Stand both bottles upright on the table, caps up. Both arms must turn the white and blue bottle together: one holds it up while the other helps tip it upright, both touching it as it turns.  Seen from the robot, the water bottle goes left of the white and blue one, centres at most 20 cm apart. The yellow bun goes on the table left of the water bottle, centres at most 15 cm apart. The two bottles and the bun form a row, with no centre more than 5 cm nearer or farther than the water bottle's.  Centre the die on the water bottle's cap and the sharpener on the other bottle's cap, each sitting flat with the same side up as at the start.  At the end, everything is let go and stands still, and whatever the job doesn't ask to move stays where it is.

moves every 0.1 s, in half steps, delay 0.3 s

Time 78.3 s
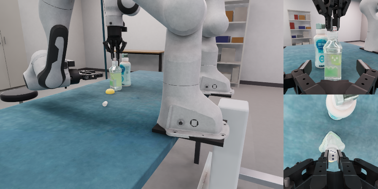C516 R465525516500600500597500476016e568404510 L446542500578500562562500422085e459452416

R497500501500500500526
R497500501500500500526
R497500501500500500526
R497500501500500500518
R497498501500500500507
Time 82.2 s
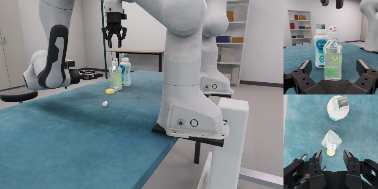C516 R465510516501600500597499476042e576402510 L446543500578500562562500422085e459452416

hold
hold
hold
hold
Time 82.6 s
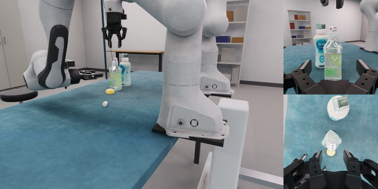C516 R465510516501600500597499476042e576402510 L446543500578500562562500422085e459452416

hold
hold
hold
hold
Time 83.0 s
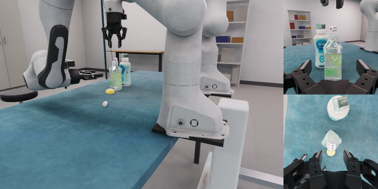C516 R465510516501600500597499476042e576402510 L446543500578500562562500422085e459452416

done
